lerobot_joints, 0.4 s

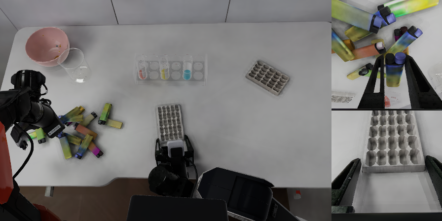R joints 69 127 -42 -51 -55 32, 277 9 15, 92 14 -36, 14 -99 -1, 77. L joints 7 104 -70 44 -6 -124, 312 345 75, 19 -6 -98, 76 64 11, 22. Camera 8 -15 868, 40 5 -92, 3 -100 -4
{"right_j1.pos": 69.2, "right_j2.pos": 127.2, "right_j3.pos": -42.4, "right_j4.pos": -50.7, "right_j5.pos": -55.2, "right_j6.pos": 32.1, "right_grip.pos": 82, "left_j1.pos": 7.2, "left_j2.pos": 104.1, "left_j3.pos": -69.9, "left_j4.pos": 44.0, "left_j5.pos": -5.5, "left_j6.pos": -123.7, "left_grip.pos": 23}

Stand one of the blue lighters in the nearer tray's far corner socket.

{"right_j1.pos": 69.2, "right_j2.pos": 127.2, "right_j3.pos": -42.4, "right_j4.pos": -50.7, "right_j5.pos": -55.2, "right_j6.pos": 32.1, "right_grip.pos": 69, "left_j1.pos": 7.4, "left_j2.pos": 104.6, "left_j3.pos": -70.9, "left_j4.pos": 44.4, "left_j5.pos": -5.5, "left_j6.pos": -73.7, "left_grip.pos": 0}
